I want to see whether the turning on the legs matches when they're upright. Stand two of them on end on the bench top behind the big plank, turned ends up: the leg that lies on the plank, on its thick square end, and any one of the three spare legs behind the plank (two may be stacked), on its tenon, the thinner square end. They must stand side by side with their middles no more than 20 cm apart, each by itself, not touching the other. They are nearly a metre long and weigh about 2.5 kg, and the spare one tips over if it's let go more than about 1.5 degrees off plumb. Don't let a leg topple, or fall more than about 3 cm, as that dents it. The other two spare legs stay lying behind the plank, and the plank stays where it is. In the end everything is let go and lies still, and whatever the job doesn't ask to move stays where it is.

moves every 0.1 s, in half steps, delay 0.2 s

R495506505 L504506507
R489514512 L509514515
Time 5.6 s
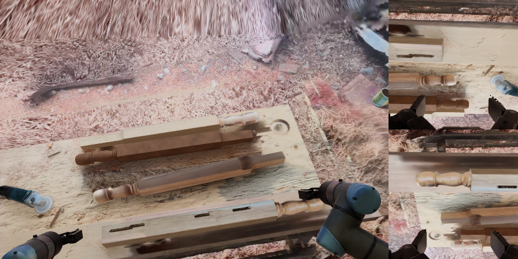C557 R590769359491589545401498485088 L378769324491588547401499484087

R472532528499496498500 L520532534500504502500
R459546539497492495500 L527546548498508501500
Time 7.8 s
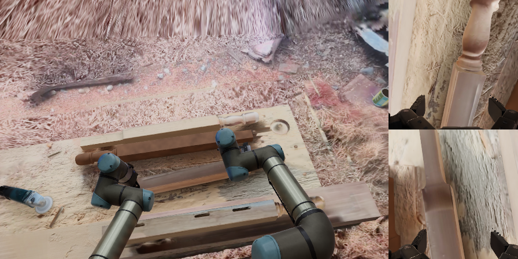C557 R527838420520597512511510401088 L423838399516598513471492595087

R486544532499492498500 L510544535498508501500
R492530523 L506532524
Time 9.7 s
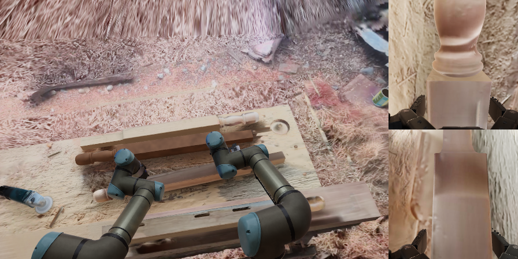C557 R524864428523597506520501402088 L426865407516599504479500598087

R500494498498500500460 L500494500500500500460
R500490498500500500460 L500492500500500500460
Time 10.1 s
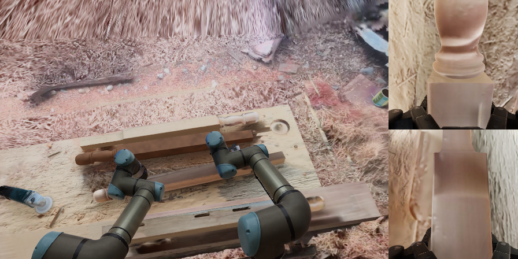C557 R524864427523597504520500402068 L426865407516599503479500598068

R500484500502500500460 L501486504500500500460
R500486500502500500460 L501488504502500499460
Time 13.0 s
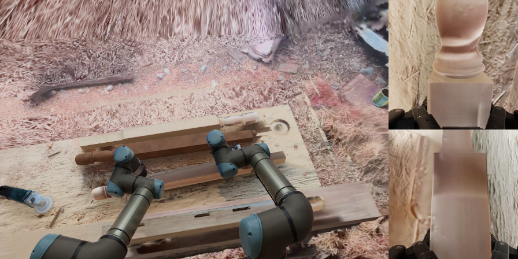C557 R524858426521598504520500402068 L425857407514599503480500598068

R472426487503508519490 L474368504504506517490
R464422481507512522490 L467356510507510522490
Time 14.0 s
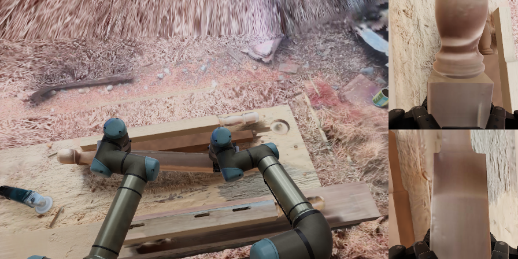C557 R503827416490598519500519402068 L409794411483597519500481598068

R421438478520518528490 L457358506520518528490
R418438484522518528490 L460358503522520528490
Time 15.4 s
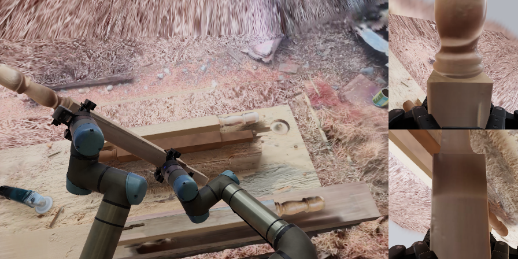C557 R447796408460558571439542432068 L389714410456552573561458567068

R382492504516524537490 L501438488515522539490
R380500503513522538490 L504454491511520538490
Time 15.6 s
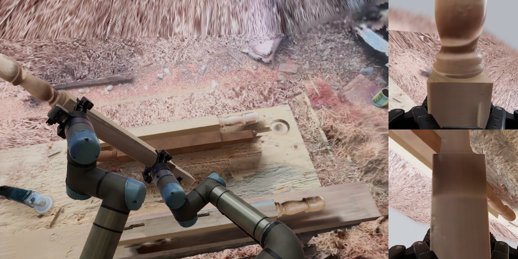C557 R434793408460547579428537442068 L388704409457541580572462558068

R376504500511520540490 L508464492509520539490
R379512499506516541490 L514482493504518540490
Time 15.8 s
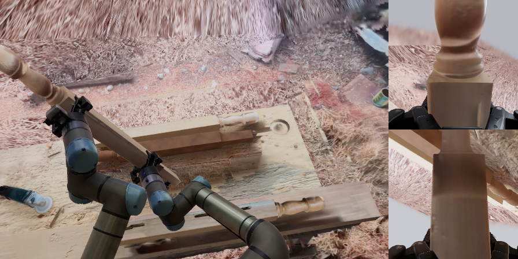C557 R423793409461539584420531449068 L388699408458532585580469551068

R384516496503514540490 L518492494503514540490
R403518492500508535490 L523506499498510534490
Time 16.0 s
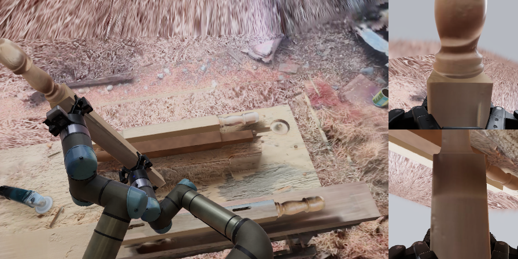C557 R412794408462532587414522454068 L389696407459524588586478546068

R419514492499506531490 L522508503497506528490
R448510493499502520490 L521510505497504520490
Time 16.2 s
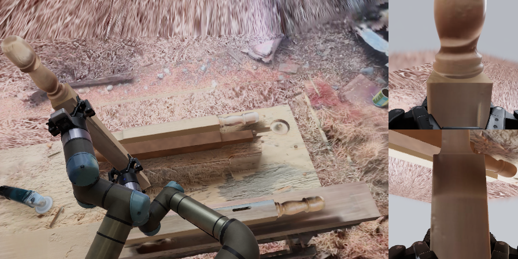C557 R402796408461527588410511457068 L391696407460520589590489543068

R464506495498502516490 L519510507496502516490
R484504498500502508490 L515508506498500508490
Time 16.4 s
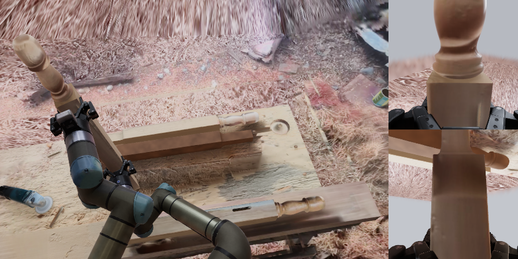C557 R398797407461526588409506458068 L392696407460518590591494542068

R488502499499500506490 L511506507499500506490
R496500501 L507506504
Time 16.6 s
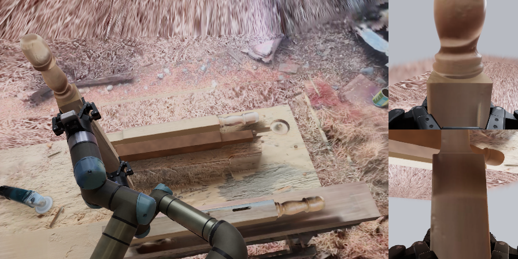C557 R395798406460524588409501458068 L393697407459517590591499541068

L505506503
L505504503
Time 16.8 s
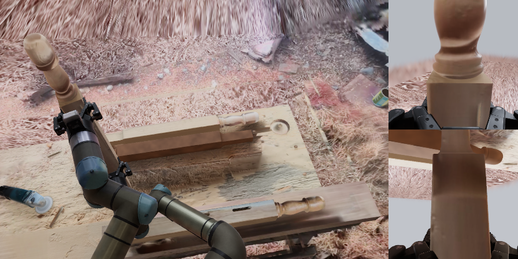C557 R394798406460524588409500458068 L394697407459516590591499542068

L505504503
L505504503
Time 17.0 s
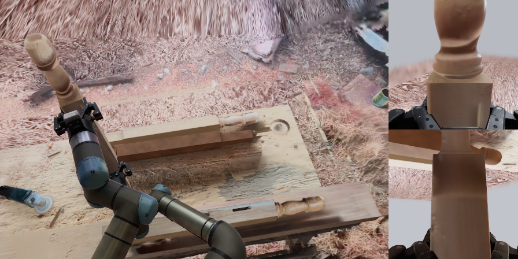C557 R394798407460524588409500458068 L394697407459516590591499542068

L505504503
L505504503
L505504503
L503504503
L503504503
L501504502
L501502502
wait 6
R500500500 L501504502
R500502500 L501504502
R502504500 L501506502
R502506500 L503508505
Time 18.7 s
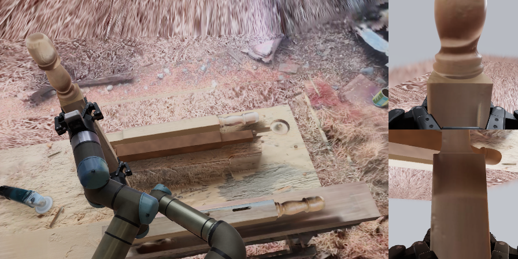C557 R394798407460524588409500458068 L394697408459516590591500541068

R501510502 L503510505498500501490
R501510502 L503512505
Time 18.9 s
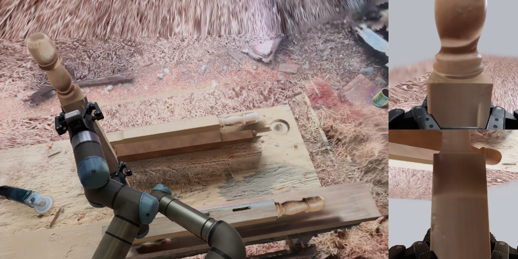C557 R394798407459524588409500458068 L394697408459516590591499541068

R501510502 L501510502
R502508500 L500508500
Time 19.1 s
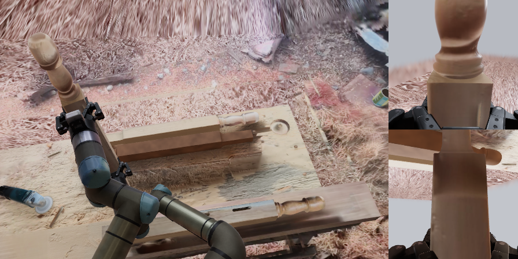C557 R394799407459524588409500458068 L395698408459517590591500541068

R502506500 L500506500
R504504501 L500504500
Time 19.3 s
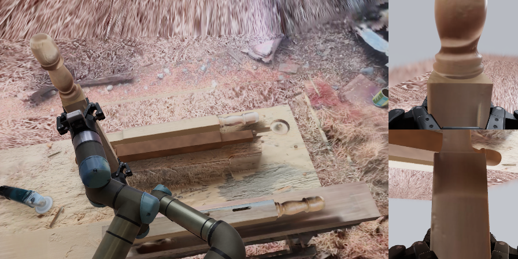C557 R394800407459524588409500458068 L395699409459517590591500541068

hold
hold
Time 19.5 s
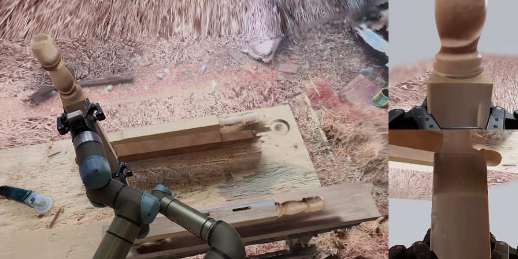C557 R394800407459524588409500458068 L395699409459517590591500541068

hold
hold
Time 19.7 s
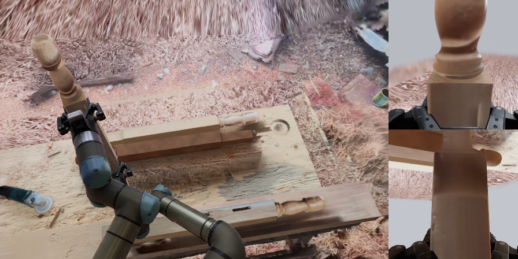C557 R394800407459524588409500458068 L395699409459517590591500541068

R501502502 L498502500
R501504502 L498504500
R501504502498502501520 L498504500500500500520
R501504502498502501520 L498504500500500500520
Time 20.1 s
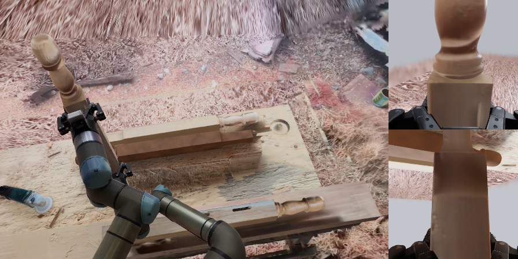C557 R394800407459524588409500458068 L395699409459517590591500541068

R501504502498502501520 L498504500500500500520
R500510500499500498513 L500500500500500500514
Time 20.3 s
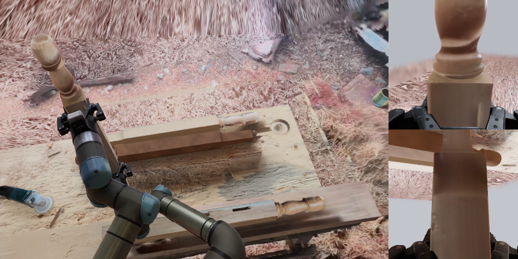C557 R395800407460524588409499459074 L395700409459517590591500541073

R500512500
R500512500
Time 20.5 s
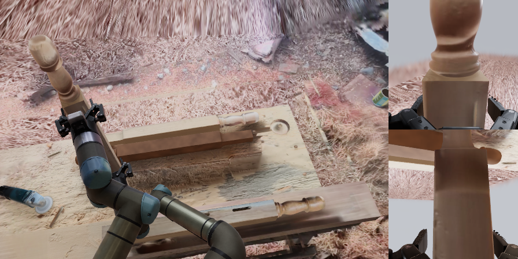C557 R395799407460524588409498459088 L395700409459517590591501541087

R500514500
R498516500
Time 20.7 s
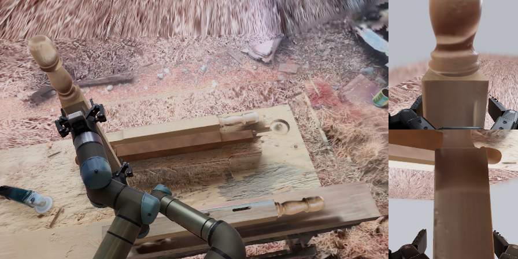C557 R395799407460523588409499459088 L395700409459517590591501541087

R498512501
R498510501
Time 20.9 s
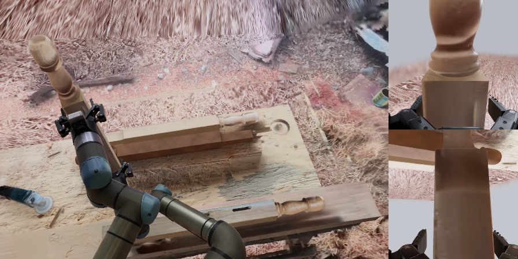C557 R395799407460524588409499459088 L395700409459517590591501541087

R498508500
R500508500
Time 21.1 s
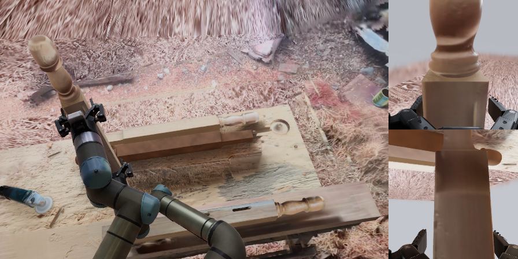C557 R395800407460524588409499459088 L395700409459517590591501541087

R504506493 L502498492
R506504483 L506498483
R516494461 L518494459
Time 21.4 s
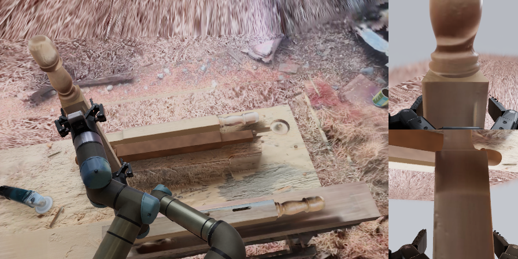C557 R395800407460524588409499459088 L395700408459517590591501541087

R523488442 L527490443
R552484424499498498500 L538500421499510498500
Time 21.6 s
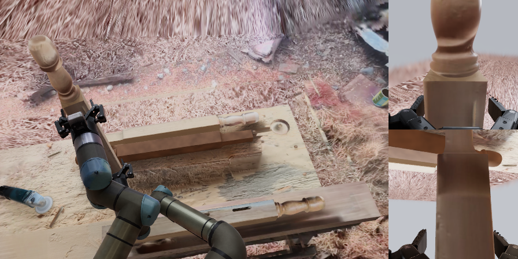C557 R396800404460524588409499459088 L396699406459517590591501541087

R572484417499496496500 L544514412497520495500
R608492422492486482500 L548548413491526485500
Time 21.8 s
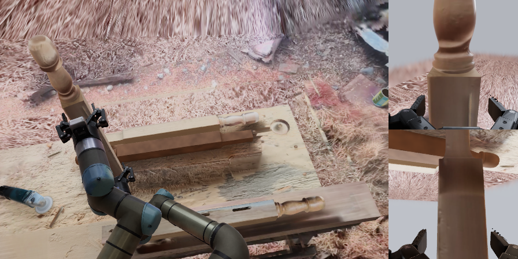C557 R400798398460525588409499459088 L399699399460517590592500540087

R626500432487476470500 L546572423485524478500
R646508450479468460500 L541596436478504472500
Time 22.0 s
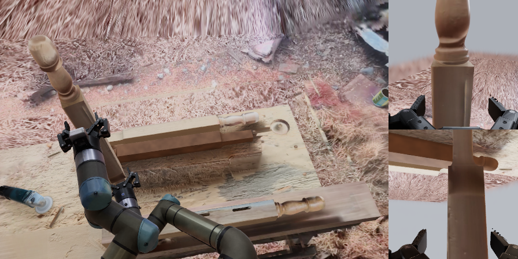C557 R408797390458527587410502456088 L404702391469520593595498532087

R647512456479468460500 L540600440476486471500
R649516463479468460500 L538606446474472471500
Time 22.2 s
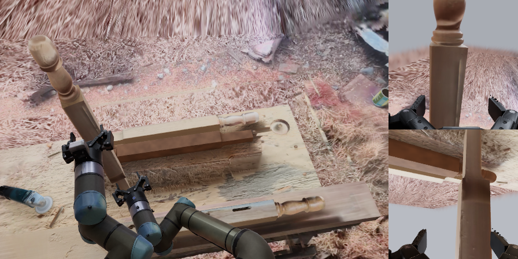C557 R422797385454537581416510447088 L408710385475529593596492528087

R651518465481468460500 L534610447476470471500
R652520470481470462500 L533614450478468474500
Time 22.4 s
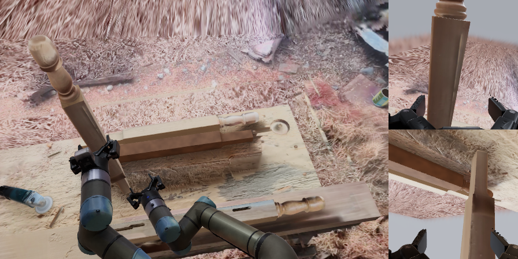C557 R435798382452549573423517438088 L411719380471539587592486537087

R654522470482472463500 L534616453477466476500
R655524473482472465500 L534620455477464476500
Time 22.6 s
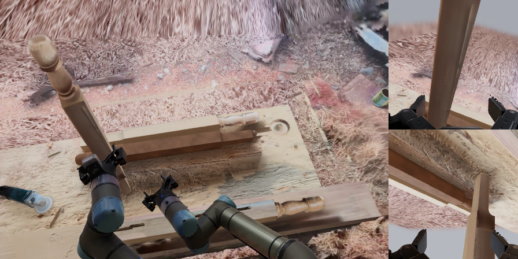C557 R449799379452559565432522430088 L414730375466548581586481547087

R655524473484472465500 L533620457479464476500
R654526476482472467500 L535622459479462476500
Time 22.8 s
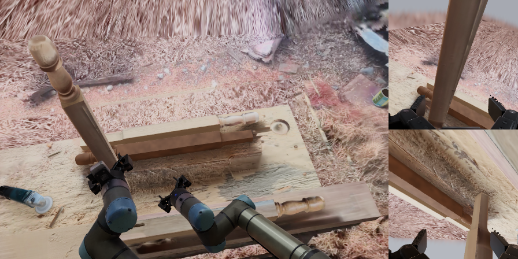C557 R464801376454568557441525423088 L417741371461556573579479558087

R652528476484474465500 L535624459480462474500
R654532478482474465500 L534628461480460474500
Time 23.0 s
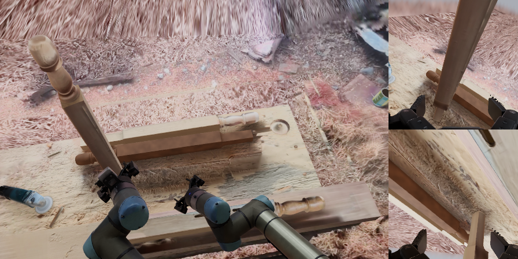C557 R478803374457575550451527417088 L420752367457564564570478568087

R652534478484474465500 L534628461482458475500
R651536482482472467500 L534632463480456474500
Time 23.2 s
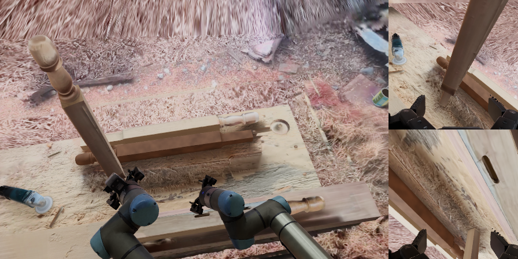C557 R488805373460581544459527413088 L423760364456570557561477576087

R647536481482472465500 L534632463480456472500
R645540482481470462500 L533634465480454472500
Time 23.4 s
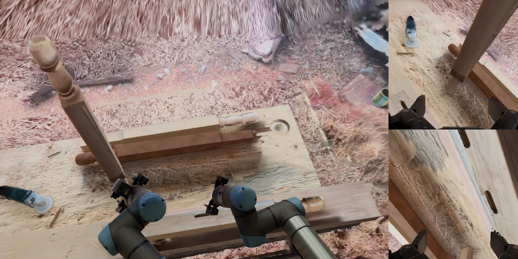C557 R506809370468588535472526408088 L427775360455578544545478586087

R642540484481470462500 L535634465480454472500
R637544487481470462500 L535634467481452470500
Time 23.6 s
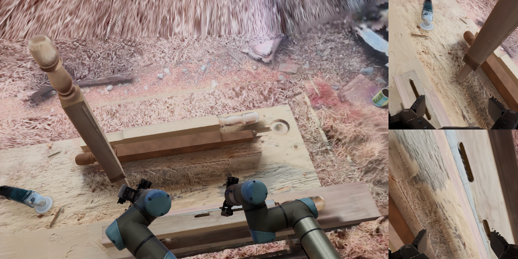C557 R519812368476593526484523404088 L430787357457584532531480593087

R631548487481470460500 L534634469481452469500
R616554490482472465500 L533632473484456471500
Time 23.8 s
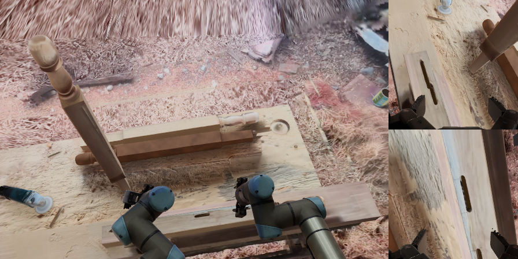C557 R532816367485597519496518402088 L433799354461590521515484598087

R605558491483476469500 L532628477486462474500
R576560492490486481500 L529610482492474484500
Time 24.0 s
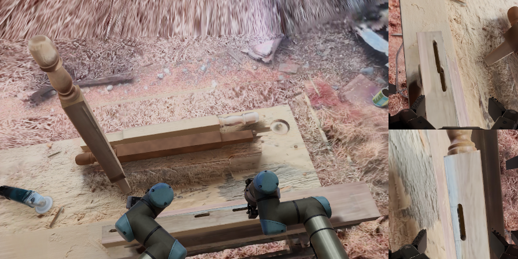C557 R543821366496599512507513401088 L437811352468594510498489599087

R553560493494492490500 L524592487496484491500
R526546496 L516560494
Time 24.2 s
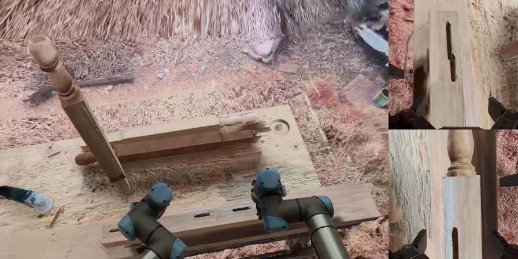C557 R551826366503600508514508401088 L439821350474596504488492599087

R513534499 L509542496
R502518499 L504518499
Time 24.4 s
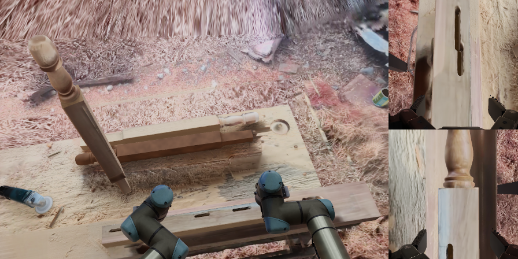C557 R555830365503600508515507401088 L441828349474597503485493599087

R500510500 L503510497
R500504498
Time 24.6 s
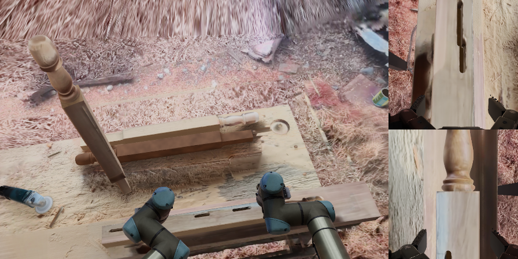C557 R555832365503600508515507401088 L442830349474597503485493599087

hold
hold
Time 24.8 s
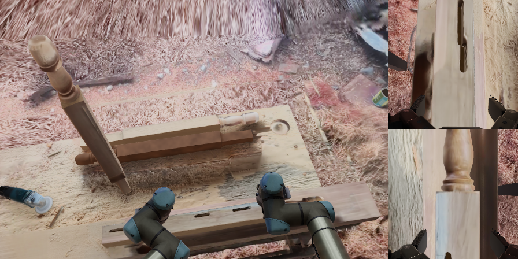C557 R555832365503600508515507401088 L442830349474597503485493599087

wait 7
R500508502498500500500 L498506500496500501500
R499514504494500499500 L498514500
R499528504492500500500 L498528500492500500500
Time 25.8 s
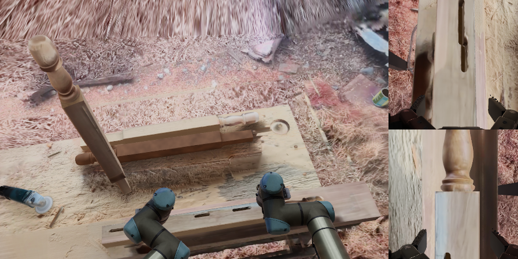C557 R555833365503600507515507401088 L442830349474597503485493599087

R499534504492500500500 L498536500492500500500
R498546501494500500500 L496548499492500500500
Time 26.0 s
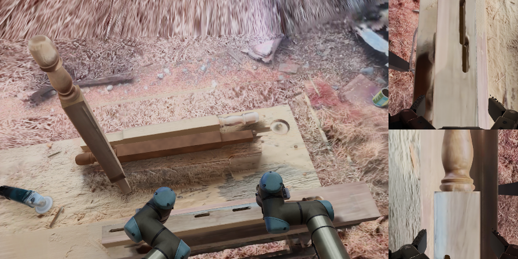C557 R555835365504600504515504401088 L442832349474597501485495599087

R500552500494500500500 L496550501494500500500
R500550500 L496550501
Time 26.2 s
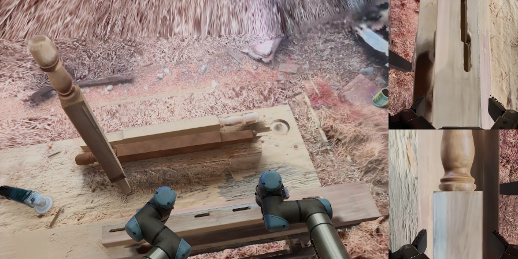C557 R555839366503600502515501401088 L441836348474597498485498599087

R500546500 L496546501
R500534502 L496536501
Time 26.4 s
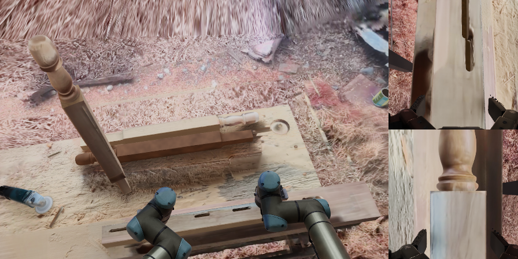C557 R555844365503600500515500401088 L441841348474596496485500599087

R500526500 L496526501
R500510502 L498510501
